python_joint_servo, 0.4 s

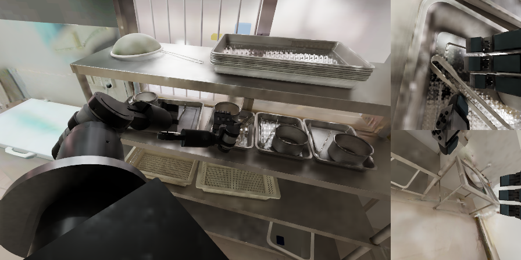R joints 105 -70 -124 -34 95 -92 -12, 530 -472 9, 64 21 -74, -20 97 10, 114, tips -112 -40 144, -162 -174 131, -136 -195 131, -109 -214 123. L joints -130 -48 -39 54 37 -69 79, 730 556 30, -2 -8 -100, 14 99 -8, 20, tips -109 68 129, -100 102 125, -69 110 122, -47 129 116. Torso joints 244. Base. Head 49 39. Camera 21 43 751, 52 58 -63, 75 -66 1
right.servo_j([1.832, -1.214, -2.164, -0.596, 1.657, -1.605, -0.218])
right.gripper.move(0.114)
right.move_thumb(-0.112, -0.040, 0.144)
right.move_index(-0.162, -0.174, 0.131)
right.move_middle(-0.136, -0.195, 0.131)
right.move_ring(-0.109, -0.214, 0.123)
left.servo_j([-2.265, -0.840, -0.674, 0.943, 0.651, -1.205, 1.377])
left.gripper.move(0.020)
left.move_thumb(-0.109, 0.068, 0.129)
left.move_index(-0.100, 0.102, 0.125)
left.move_middle(-0.069, 0.110, 0.122)
left.move_ring(-0.047, 0.129, 0.116)
torso.move(0.244)
base.move(0.000, 0.000, 0.000)
head.move(0.851, 0.681)

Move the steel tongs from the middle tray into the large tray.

left.servo_j([-2.264, -0.842, -0.674, 0.945, 0.653, -1.208, 1.376])
left.gripper.move(0.000)
left.move_thumb(-0.113, 0.072, 0.125)
left.move_index(-0.100, 0.101, 0.117)
left.move_middle(-0.060, 0.095, 0.105)
left.move_ring(-0.030, 0.102, 0.091)
